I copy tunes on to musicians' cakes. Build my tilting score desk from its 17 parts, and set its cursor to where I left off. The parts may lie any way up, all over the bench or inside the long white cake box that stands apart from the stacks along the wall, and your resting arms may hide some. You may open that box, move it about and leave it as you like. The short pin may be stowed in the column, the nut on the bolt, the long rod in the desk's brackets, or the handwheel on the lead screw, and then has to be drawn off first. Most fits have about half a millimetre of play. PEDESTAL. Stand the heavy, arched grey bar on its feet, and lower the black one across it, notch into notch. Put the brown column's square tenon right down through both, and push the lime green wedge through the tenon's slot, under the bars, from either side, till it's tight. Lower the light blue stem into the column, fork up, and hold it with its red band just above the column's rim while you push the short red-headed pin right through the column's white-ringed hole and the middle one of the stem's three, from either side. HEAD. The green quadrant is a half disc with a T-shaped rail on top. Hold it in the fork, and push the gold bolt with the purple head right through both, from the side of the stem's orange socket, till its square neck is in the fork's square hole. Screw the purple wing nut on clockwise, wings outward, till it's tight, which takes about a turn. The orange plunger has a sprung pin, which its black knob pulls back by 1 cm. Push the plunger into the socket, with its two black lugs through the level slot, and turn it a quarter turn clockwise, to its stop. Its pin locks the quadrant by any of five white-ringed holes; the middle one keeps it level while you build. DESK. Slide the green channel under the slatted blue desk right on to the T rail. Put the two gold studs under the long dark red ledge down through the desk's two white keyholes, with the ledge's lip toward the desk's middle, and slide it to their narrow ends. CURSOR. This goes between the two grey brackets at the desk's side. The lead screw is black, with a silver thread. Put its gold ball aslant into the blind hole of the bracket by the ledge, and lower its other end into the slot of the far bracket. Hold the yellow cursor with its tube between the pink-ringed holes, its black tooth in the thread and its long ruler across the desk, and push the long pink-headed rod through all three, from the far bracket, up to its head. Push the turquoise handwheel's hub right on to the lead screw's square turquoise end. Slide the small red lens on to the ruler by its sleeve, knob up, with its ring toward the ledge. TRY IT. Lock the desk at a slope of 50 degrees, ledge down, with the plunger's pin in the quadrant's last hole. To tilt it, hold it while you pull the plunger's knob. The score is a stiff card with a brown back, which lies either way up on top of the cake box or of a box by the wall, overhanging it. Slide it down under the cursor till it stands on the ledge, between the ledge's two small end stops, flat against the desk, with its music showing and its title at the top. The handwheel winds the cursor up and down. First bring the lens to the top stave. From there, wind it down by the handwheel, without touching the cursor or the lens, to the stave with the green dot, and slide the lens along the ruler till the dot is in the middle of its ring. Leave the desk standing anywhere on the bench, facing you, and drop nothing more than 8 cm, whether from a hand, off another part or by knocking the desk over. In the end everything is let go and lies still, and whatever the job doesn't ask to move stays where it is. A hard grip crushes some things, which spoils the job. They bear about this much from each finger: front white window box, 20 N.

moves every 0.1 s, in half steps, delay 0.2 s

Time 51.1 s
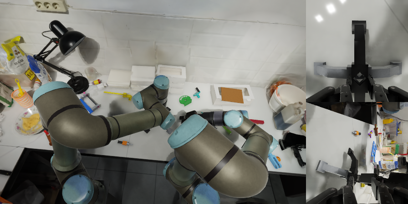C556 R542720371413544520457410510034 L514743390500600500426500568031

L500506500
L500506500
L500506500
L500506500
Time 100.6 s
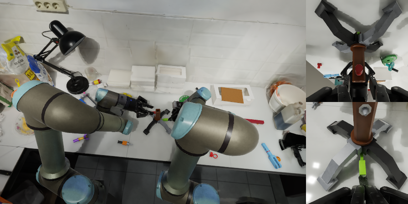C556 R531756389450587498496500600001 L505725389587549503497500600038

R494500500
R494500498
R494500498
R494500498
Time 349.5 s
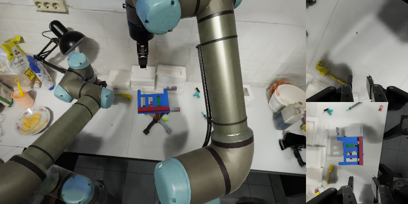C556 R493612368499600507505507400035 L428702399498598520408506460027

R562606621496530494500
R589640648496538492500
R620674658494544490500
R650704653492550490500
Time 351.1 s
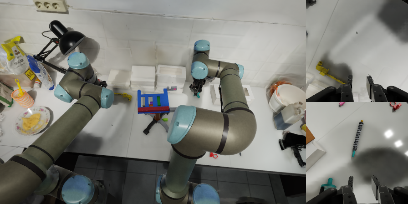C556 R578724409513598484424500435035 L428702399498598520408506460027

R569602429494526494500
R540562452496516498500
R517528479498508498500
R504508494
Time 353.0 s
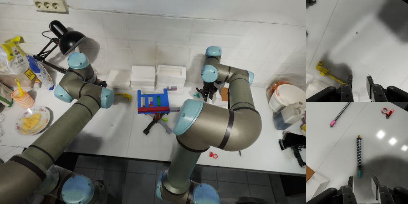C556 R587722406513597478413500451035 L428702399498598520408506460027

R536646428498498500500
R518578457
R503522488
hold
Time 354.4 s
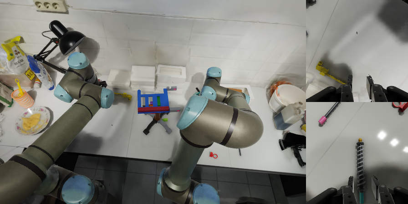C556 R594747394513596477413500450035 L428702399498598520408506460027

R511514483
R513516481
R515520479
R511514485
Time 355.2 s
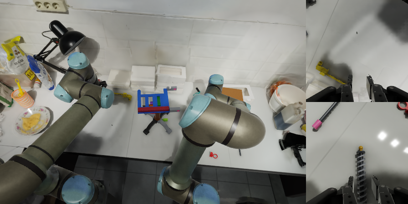C556 R597754388513596477413500450035 L428702399498598520408506460027

R506518496
R504516496
R504512496
R502508498
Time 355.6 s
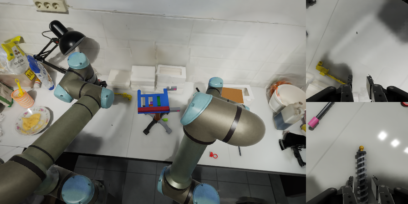C556 R598758387513596477413500450035 L428702399498598520408506460027

R504506498
hold
hold
R500500500498500500466
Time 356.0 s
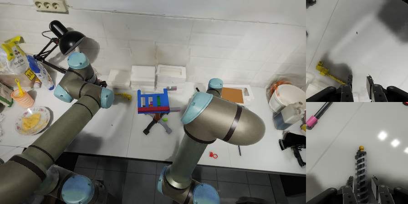C556 R598759387513596477413500450035 L428702399498598520408506460027

R500500500498500500466
R500500502500500500466
R500500502500500500481
R500500500500500500481
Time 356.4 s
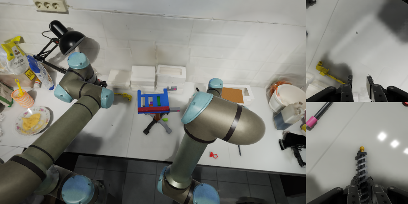C556 R598759387513596476413500450019 L428702399498598520408506460027

R500498500500500500481
hold
hold
hold
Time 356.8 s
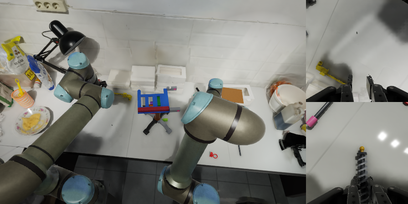C556 R598759387513596477413500450019 L428702399498598520408506460027

hold
R500490500
R500482500
R500462500
R500448502
R502436502
R500436502
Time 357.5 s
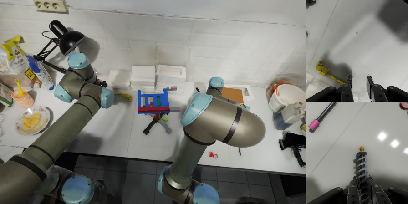C556 R598754387513596476413500450019 L428702399498598520408506460027

R500460500
R500484500
hold
hold
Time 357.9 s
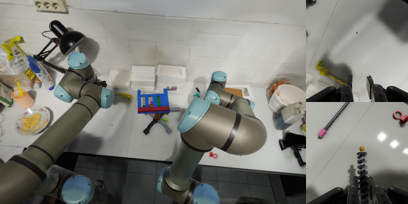C556 R598745387513596477413500450019 L428702399498598520408506460027

R494490504502500502490
R479458517504502508490
R454410532511502515490
R428362544517502523490
R406324541523502529490
R385292530526502533490
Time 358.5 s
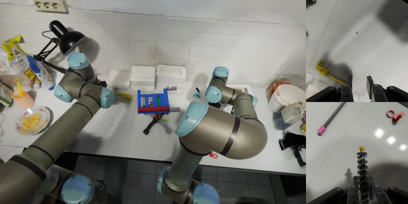C556 R591732392505598482413495451019 L428702399498598520408506460027

R370274510526502535490
R361270491524500535490
R364280473522500533490
R376306462519500529490
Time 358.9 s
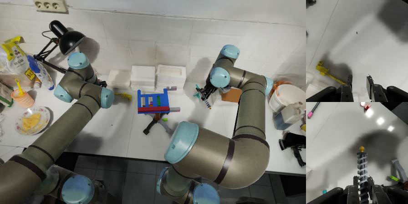C556 R568692394483599498415484450019 L428702399498598520408506460027

R402350461515500523490
R436406471511500513490
R471458485504500506490
R492488496
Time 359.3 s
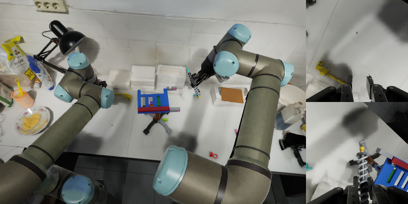C556 R550663388468594508418477448019 L428702399498598520408506460027

hold
hold
hold
R473536511491506514490
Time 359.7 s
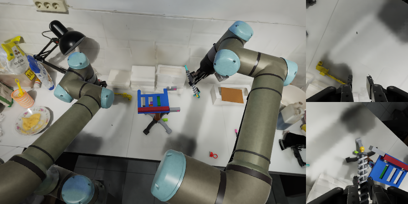C556 R549662387468594508418476448019 L428702399498598520408506460027

R413612530466520542490
R362674537441534565490
R369656527441534559490
R430580509467520530490
R480520501490506506490
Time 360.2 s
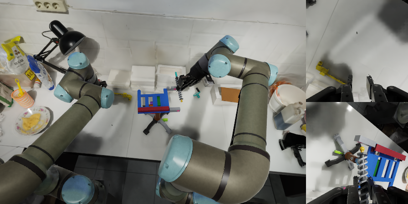C556 R529685393440579491425440474019 L428702399498598520408506460027

hold
hold
hold
hold
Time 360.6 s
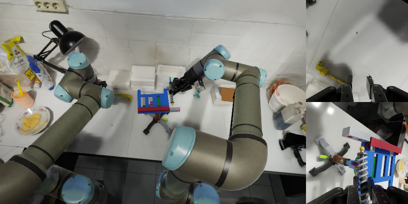C556 R527688393437577489426437478019 L428702399498598520408506460027

R500500498
R502502496
R502502494
R502504494
R500504496
R502504496
R502502496
R502502496
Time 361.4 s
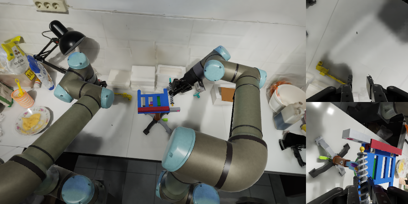C556 R527689392437577489426437478019 L428702399498598520408506460027

R500504494
R502504494
R502504494
R502502496
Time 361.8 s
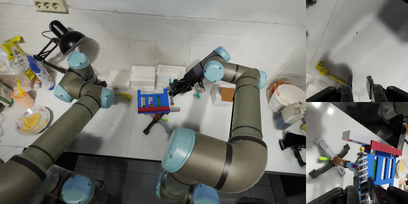C556 R527689391437577489426437478019 L428702399498598520408506460027

R502504496
R502502496
R502504496
R502502494
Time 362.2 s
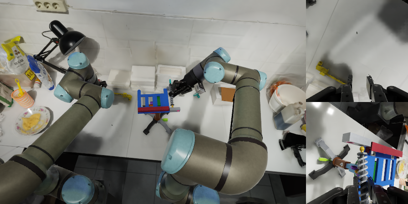C556 R527690390437577489426437478019 L428702399498598520408506460027

R502502496
R502502496
R502502496
R502502494
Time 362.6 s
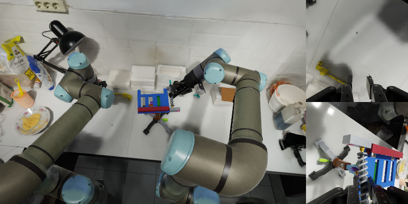C556 R527690389437577489426437478019 L428702399498598520408506460027

R502502494
R502502494
R502502496
R502502496
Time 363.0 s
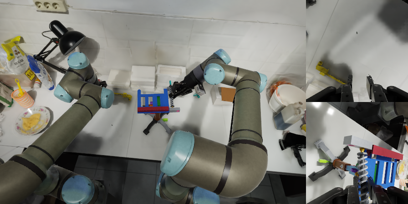C556 R527690388437577489426437478019 L428702399498598520408506460027

R502502496
R502502496
hold
R502502496
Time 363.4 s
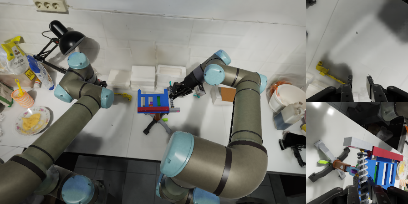C556 R527690388437577489426437478019 L428702399498598520408506460027

R502502496
R502502494
R502502496
hold
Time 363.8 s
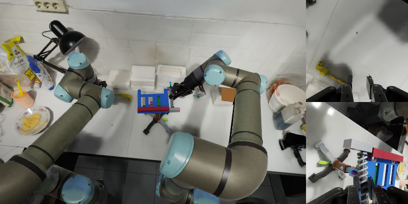C556 R527690387437577489426437478019 L428702399498598520408506460027

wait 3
R500502500498500500490
R500504500494500500490
R500504500492500500490
R500504502492502500490
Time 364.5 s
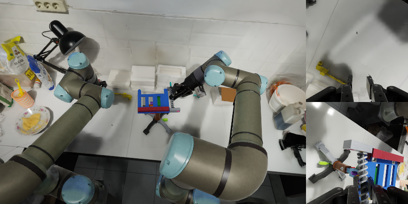C556 R527691386437577489426436479019 L428702399498598520408506460027

R500504502492502500490
R500502502494502500490
R498504500492500498490
R498504500492500498490
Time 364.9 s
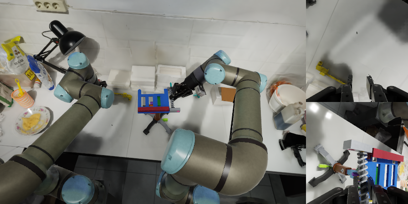C556 R528692387437576485426435483019 L428702399498598520408506460027

R498504500492500498490
R500504500494500500490
R500504500492500500490
R500504502492500500490
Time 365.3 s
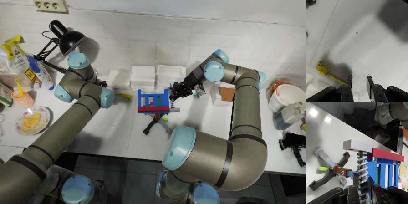C556 R527692387438576482425435486019 L428702399498598520408506460027

R498504502492500500490
R498504500492500500490
R498504500492500500490
R498504500492500498490
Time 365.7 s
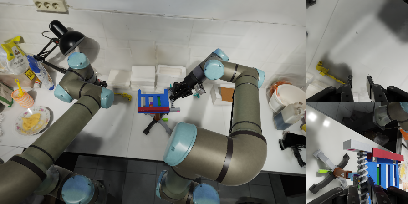C556 R528693387437575479425434489019 L428702399498598520408506460027

R498506500492500498490
R498506500492500498490
hold
hold
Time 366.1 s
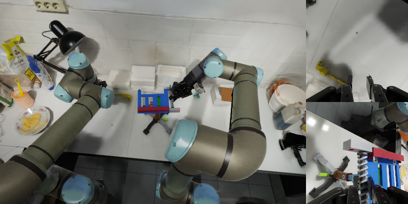C556 R527694387438574475425434493019 L428702399498598520408506460027

hold
hold
R500500500500500500514
R500500500500500500510
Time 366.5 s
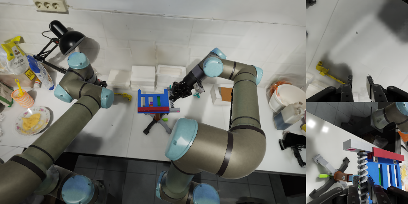C556 R527694387438574474425435493019 L428702399498598520408506460027

R500498500500500500510
R500498500500500500505
hold
hold
